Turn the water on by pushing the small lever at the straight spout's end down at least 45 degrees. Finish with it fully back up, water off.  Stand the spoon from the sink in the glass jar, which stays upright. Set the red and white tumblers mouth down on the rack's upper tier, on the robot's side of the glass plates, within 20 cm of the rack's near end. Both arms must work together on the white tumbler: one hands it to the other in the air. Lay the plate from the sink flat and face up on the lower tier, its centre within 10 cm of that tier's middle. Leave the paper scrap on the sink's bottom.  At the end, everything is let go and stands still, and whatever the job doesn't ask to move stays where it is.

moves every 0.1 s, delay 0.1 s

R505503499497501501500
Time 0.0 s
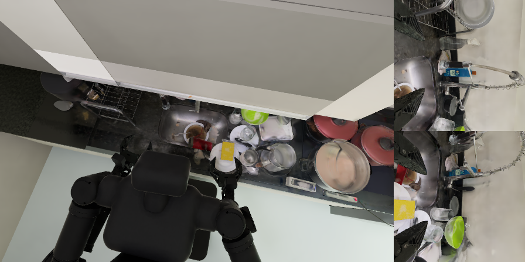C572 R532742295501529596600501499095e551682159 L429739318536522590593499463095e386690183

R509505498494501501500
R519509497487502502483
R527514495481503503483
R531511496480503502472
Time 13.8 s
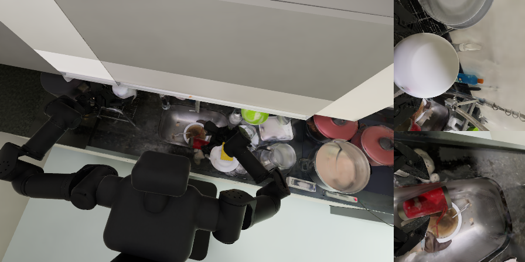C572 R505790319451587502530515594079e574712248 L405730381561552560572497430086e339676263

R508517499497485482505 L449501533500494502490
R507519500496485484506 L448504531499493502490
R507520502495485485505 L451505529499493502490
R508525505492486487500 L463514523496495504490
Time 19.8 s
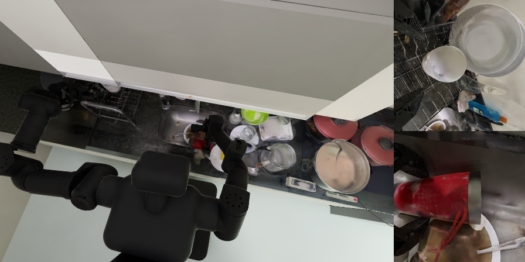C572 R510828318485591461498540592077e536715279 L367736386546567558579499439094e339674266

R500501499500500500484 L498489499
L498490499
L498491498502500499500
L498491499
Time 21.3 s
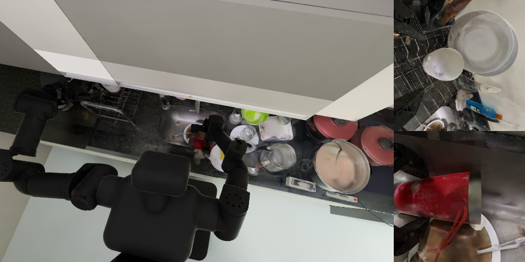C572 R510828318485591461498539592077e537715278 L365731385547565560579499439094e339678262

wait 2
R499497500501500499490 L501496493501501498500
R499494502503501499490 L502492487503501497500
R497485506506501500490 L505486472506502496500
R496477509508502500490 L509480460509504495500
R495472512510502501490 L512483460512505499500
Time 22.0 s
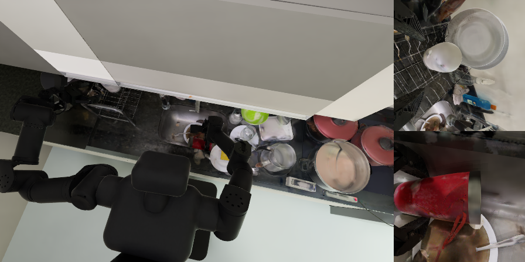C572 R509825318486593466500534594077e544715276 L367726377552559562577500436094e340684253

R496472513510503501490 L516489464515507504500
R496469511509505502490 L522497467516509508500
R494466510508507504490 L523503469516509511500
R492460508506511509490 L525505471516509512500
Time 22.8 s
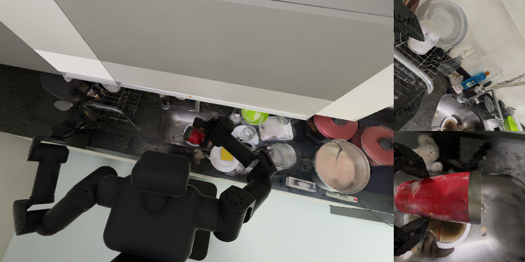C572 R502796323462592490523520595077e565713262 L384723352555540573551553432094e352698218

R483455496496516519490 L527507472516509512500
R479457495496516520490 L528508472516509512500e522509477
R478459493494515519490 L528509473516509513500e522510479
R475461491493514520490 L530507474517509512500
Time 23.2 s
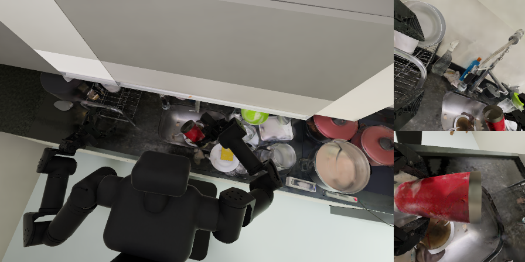C572 R494779321437577497538534586077e568716252 L395725341558533575529577444094e360700208

R472459492493514521490 L532507474518509512500
R472460490492514521490 L534510475518509512500
R472459491492514521490 L535510476517509512500
R474463492493513520490 L538511476517508512500e524507486
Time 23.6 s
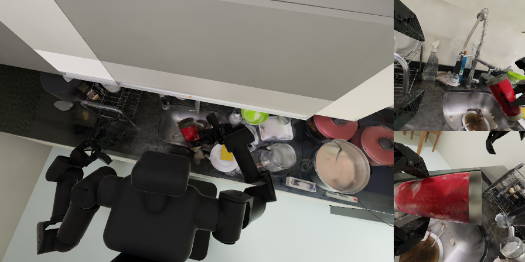C572 R483763316418557504542555572077e562724242 L409730330563525574505593465094e370705202

R477466493495511518490 L541512476518508512500e524504485
R484476495496507512490 L545515473517510513500
R489483498498505508490 L546516474517509513500
R494489501500502504490 L546514476518509512500e530499484
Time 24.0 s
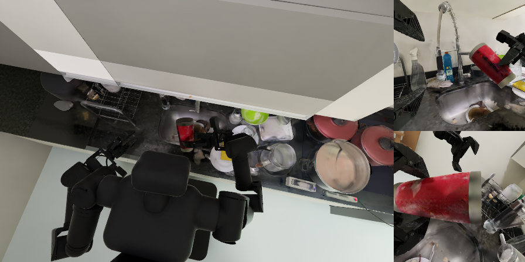C572 R475752313409539513539569561077e552731233 L428738318569519570478597495094e383707195

R497493500e506497500 L547512476518509511500e519489483
R499494501e511495501 L549515473517510512500
R502497503 L549515473517509511500
R500496503 L549513474517509511500e502484488
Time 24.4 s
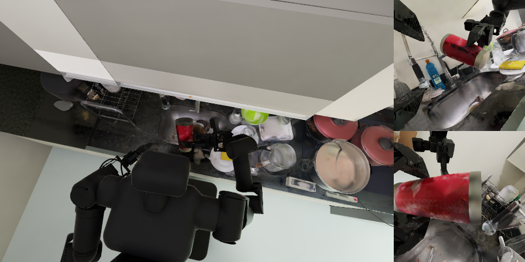C572 R474751313409538513538570560077e553731233 L444745309574515565462590522094e391706190

R500496502 L550514472516509511500e489485493
R499496501 L546515472514509510500
R499497501e510495500 L540514475512508508500
R500499501e512494500 L527509484508505505500e483500506
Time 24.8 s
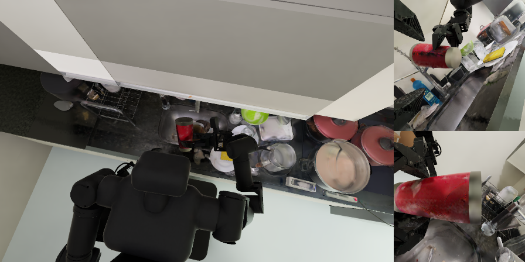C572 R474750313408537513537570561077e553731233 L463752299580514559451571550094e390702188

R503503500 L517505490504503503500e474500510
L509502493502503502500
L504500497
hold
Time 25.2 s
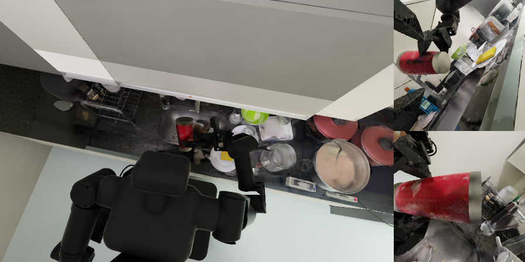C572 R474751313408538513537570561077e555730233 L467753296581514557450568554094e386702189

hold
hold
hold
hold
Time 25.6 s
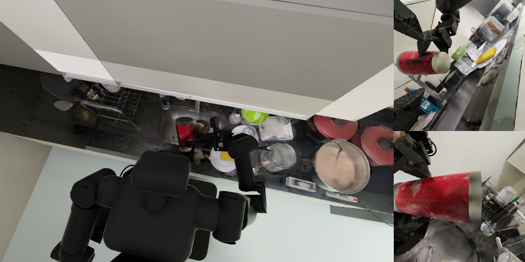C572 R474751313408538513537570561077e556729233 L467753296581514557450568554094e386702189

hold
L504500503
L508501506
L518502512500500499492e489517518
L525502517500500499492e487524525
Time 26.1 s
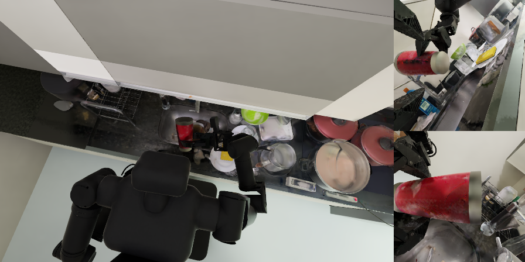C572 R474751313408538513537570561077e556729233 L470754298580514558450568553094e386705191

L529501517501501499493
L528501518
L526502518e498524526
L524501518e493523529
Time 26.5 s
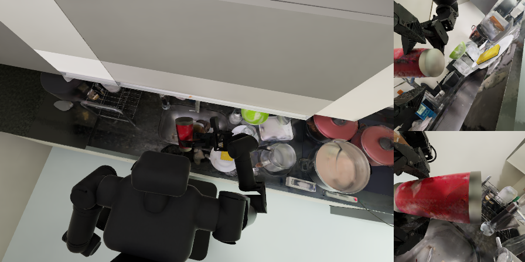C572 R474751313408538513537570561077e556729233 L480755305580514558450568553087e386714199

L521501513
L518500512
L510500507500500499469e499508512
L503499502500500499469e495503508
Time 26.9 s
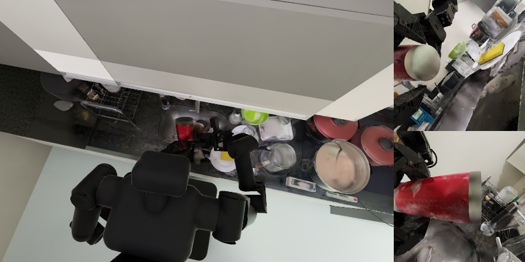C572 R474751313408538513537570561077e556729233 L488756311581513558450568554084e385721207

L501500499500501500473
L500501501499500500484
L500501501499500500484
R499498499 L499501501500500500484
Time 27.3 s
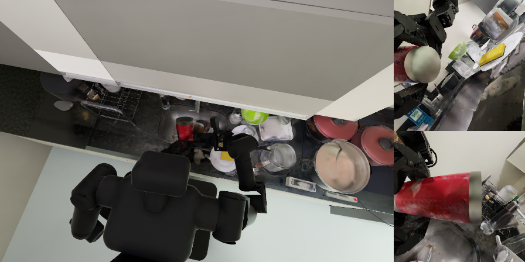C572 R475751314409538514538569561077e556729233 L488756311581513557451569554072e384722209

R499498499
R499498499
R499499499
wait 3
R499499499500500501516
R499499499500500501516
R500501500500500500514 L499502501
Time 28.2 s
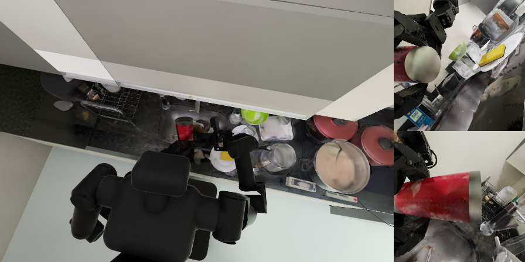C572 R474750313408536513536570561086e556729233 L488755311581512557452569554072e384722209

R502503502500501499507
R503504503
R502503502 L501497500
R502503502 L501497499
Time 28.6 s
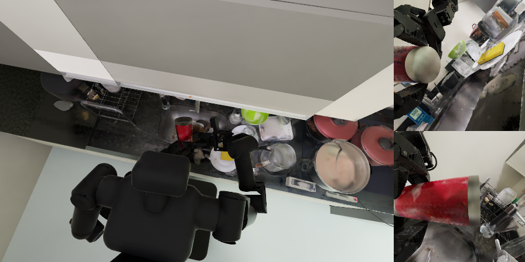C572 R474750313408536513536570561093e556729233 L488757311581513557451569554072e384722209

R502502501 L501497499
R505500500 L493497496
R509498499 L486497493
R519494497 L474494493495498498490
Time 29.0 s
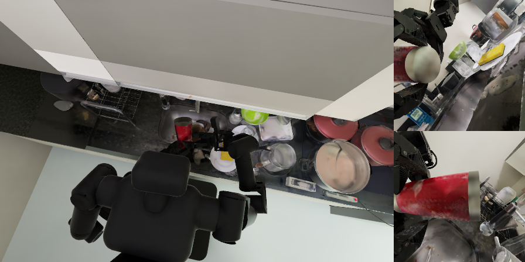C572 R476750313408537514537570561093e558728233 L485756310581513557451568554072e381719208

R526491495 L466489493490497495490e472476492
R524497498502499496500e528483496 L466485497485496492490e472476494
R517503499504498494500e528482498 L470482500482496490490
R512510501506497493493 L473479503481495488490
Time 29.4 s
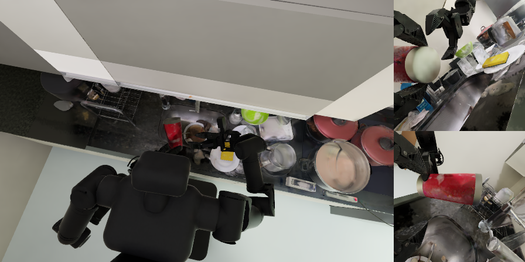C572 R484748312409539514538567564093e564724231 L473749309580515559459584535072e373711206

R506512501507496492493 L473480504480495489490
R501514501507495491489 L472480503480495489490
R499515503508494491492 L472479503481495489490
R497516503509494491490 L473481503480496489490
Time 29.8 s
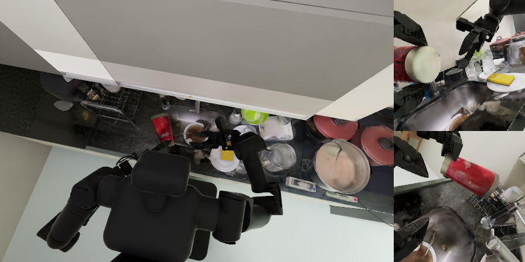C572 R486753314413547513541556572084e569721232 L463741311578518560473596507072e366704204

R496517503509494491493 L473481503480496489490
R495517503509494491490 L473481503481495489490
R495517503509494491493 L473481503481495489490
R495518504509493490491 L473480504481495489490
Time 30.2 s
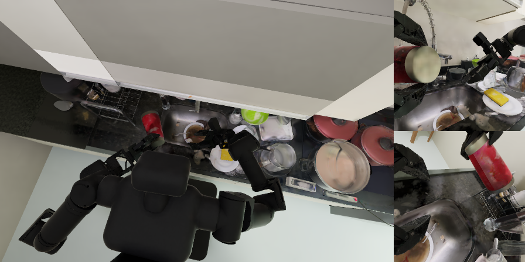C572 R484761316419557514542540581074e571719235 L452732313577521560492597476072e360695204

R496520505509493490493 L472479506481495489490
R495520507510493490491 L471478508481494488490
R496522507510492489493 L470477509482493488490
R495523509510491488495 L469476512483492488490
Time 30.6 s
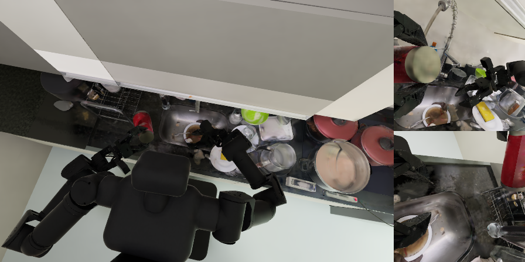C572 R483769318427567515538522590064e572718239 L440723316576524560514585448072e355685204

R495524511510490487500 L468474515483491489490
R492525513511489487500 L466472518484490489490
R491527514512488486500 L466469520485489488490
R490530515512487485500 L464468524485487488490
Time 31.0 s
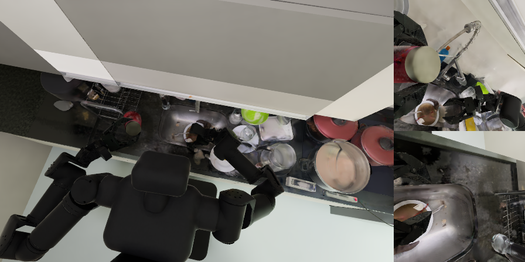C572 R481780323439577517526500596061e570717247 L427711323572526564538563432072e355679202

R490531517512486485500 L463466527486487489490
R489535518512487486495 L463464528487487489490
R490538518512488486495 L463463529487486489490
R489544516511489487482 L463466531489486490490
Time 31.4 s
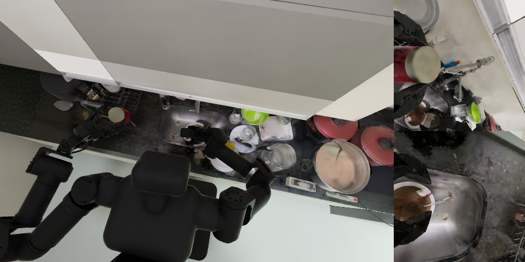C572 R478795331453586522506478597059e563718256 L411699334564529571562535430072e353677204

R487548517510490489484 L461469534490486492490
R489547514508491490478 L460475537492485492490e479485530
R490542512508493492485 L461478540495485493490e481486531
R493528509506495495487 L461490543495485493490
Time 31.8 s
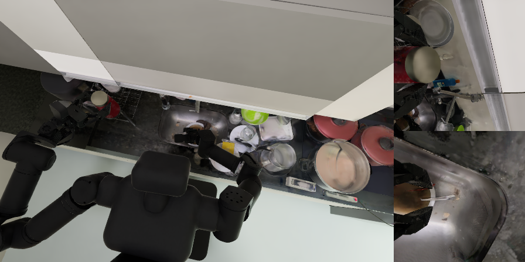C572 R474815339464588531487462592035e552721263 L394688351550533580582512444072e345673216

R495519503502497496493 L461494546497484494490
R498508503 L462497547497484494490
R498501502 L463497547497485494490
R500499502 L470507538498488495490
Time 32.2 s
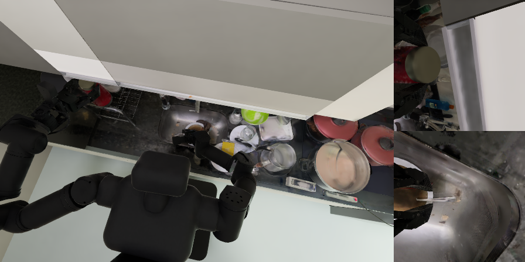C572 R473820339466589531483462591029e548722265 L380686368535534588593504462072e340670228

L477517528499490496490
L489532514499495497490
L497541505
L499549500
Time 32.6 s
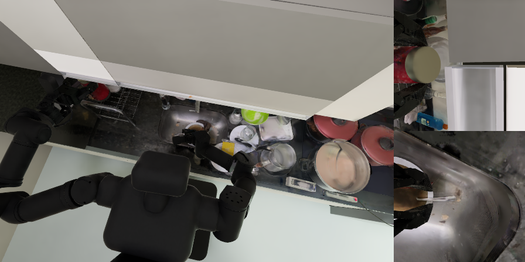C572 R473820340466589532483461591029e548722265 L372695377526533591596499472072e338670236

L498549499
L499540498
L500531499
L499520500
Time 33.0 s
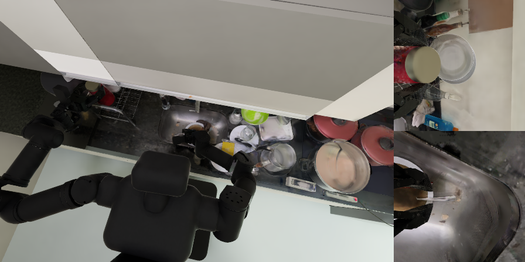C572 R473820340467589532483461591029e548722265 L372712377526534590596499473072e338672236

L499515500
L498507501
L499502501
hold
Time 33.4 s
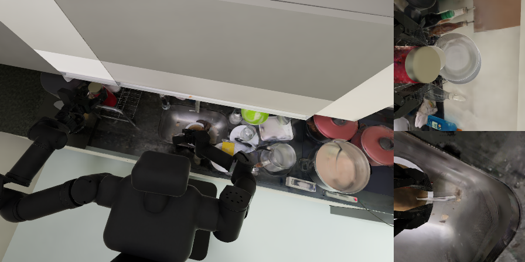C572 R473820340467589532483461591029e547722265 L372717377526534590596498473072e338673237

hold
hold
R498503502 L499499500500500500524
R497507503 L499499500500500500524
R493514506 L497499494500500500521
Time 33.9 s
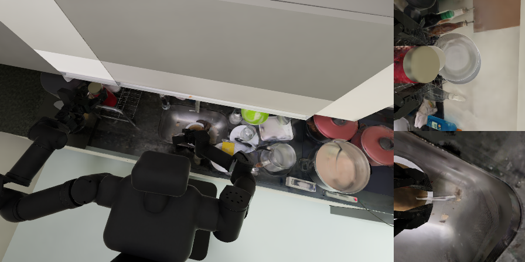C572 R472821340467589532483461591029e546722266 L372717377526534590596498473079e338672236

R490520508500499500500 L496501486500500500510
R491518507 L494500475
R494514505 L493498469
R495511504 L492498470
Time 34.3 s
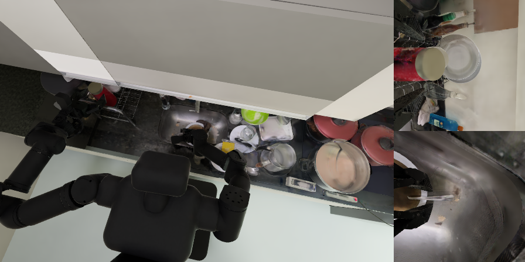C572 R469828344466589532482461590029e539723268 L370716369527533591596499472095e340672228

R496509502 L494499475
R497506501 L496500480
R498505501 L496500484
R498504501 L497499487
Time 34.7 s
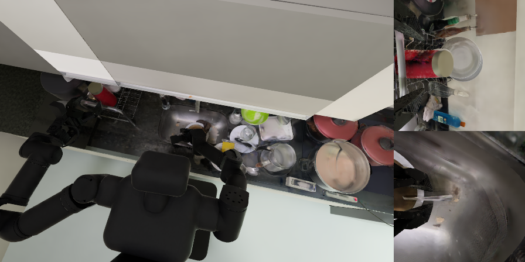C572 R468831344466589532482461590029e535723269 L368716361526533590596499472095e343671219

R498503501 L498499489
R498502500 L499499491
L499500494
R500500500500500501471 L499500495
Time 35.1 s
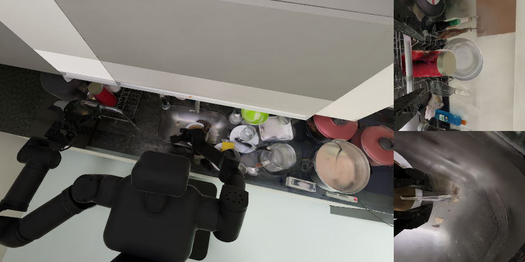C572 R467832345466589532482461590029e533723269 L367716357526533591596499473095e345671215

R500500500500500501471 L499500493
R502501499499500500481 L499500492
R502501500499500500490 L499499493
R502501500500501500490 L500499496
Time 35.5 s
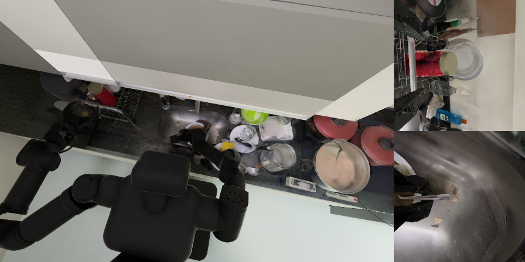C572 R467832345466588531482461590011e533723269 L366716355526533590596498473095e346670213

R501501500500501500490
R499501498
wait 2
R499495498 L504504496502502502500
R500489498 L507508493504504503500
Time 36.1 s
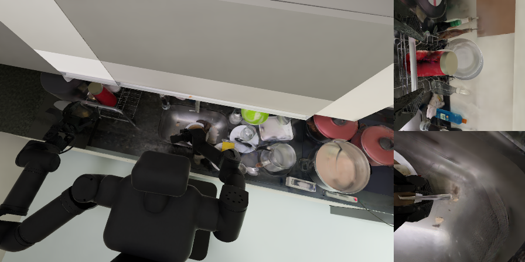C572 R467832345466589532483461590011e534723269 L367715354527533591596500472095e346671212

R501475499 L516517484508508504487
R502464500 L521522478512512506487
R503456501500499504490 L524530473512513506479
R506454500499500507490 L525530473513514506484
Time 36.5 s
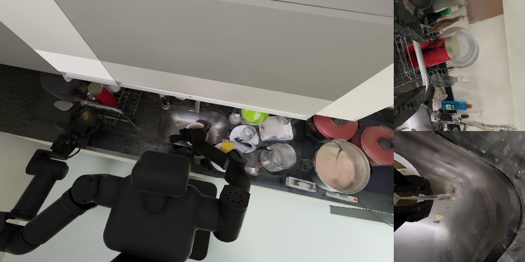C572 R467822342465589530483463591011e542722268 L375721347538523590590514458085e349676208

R515454499498501513490 L525530473513514506480
R516453496496501519490 L524529474514514507486
R525456495494502521490 L525528476513514507481
R525456494493501523490 L526528478512513507486
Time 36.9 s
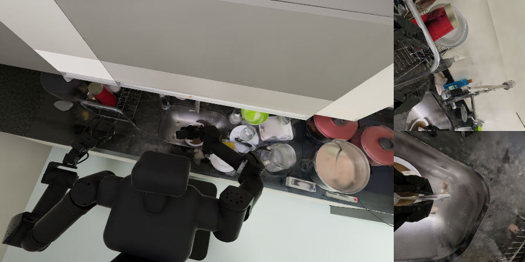C572 R470802339445580524491465593011e558718263 L386732334556510582575535444063e354689208

R528457495494503522490 L528525483511512508481
R530458496495505521490 L529524487509512508486
R530458493496507519490 L532520491506512508488
R533459494497510518490 L533519494504511509493
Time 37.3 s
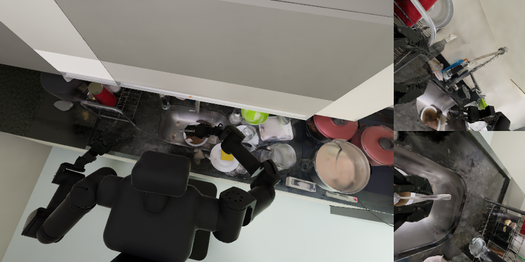C572 R479783336422559521505473596011e570714253 L399743326571508570557552437043e357700212

R536458494499514516490 L536516498503510510494
R541460495500517513490 L538516501501510510500
R542459492501519512490 L541513505499509510495
R544460493501521511490e525474453 L542512507497509510500
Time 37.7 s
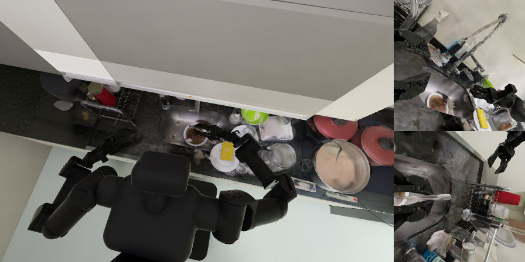C572 R493764335416539539532478592011e581707238 L414752325578518560538561431037e358704216

R544461491501520510490e522469457 L544510506497509510495
R543461491501520511490 L544511506497509511500
R544465490501520510490 L544511506497509510495
R545469491502521509490 L544510507498509510500
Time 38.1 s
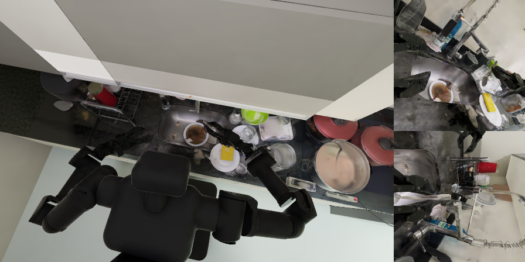C572 R514743334430521568566485573011e591693221 L433759328580537547517561423032e356707223

R546474492503521509490 L545511507498509510495
R546479492504520508490 L546510506497510510500
R548484493505520507490 L541508506498509509495
R548487494506521507490 L536506507499507508500
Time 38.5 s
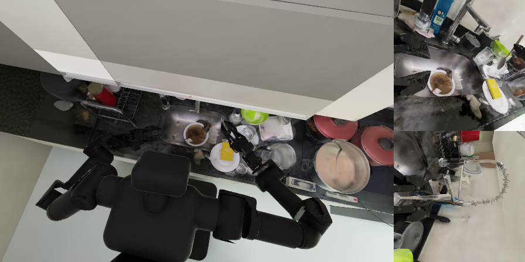C572 R531732333450508586586489551011e595682216 L448765329579550536499559419028e356711233

R551493496507521507490 L525504504499505505500
R551495496508521506490 L517500503500503503500
R553496497509522506490 L507501502
R552495498510522506490e487529486 L504498501
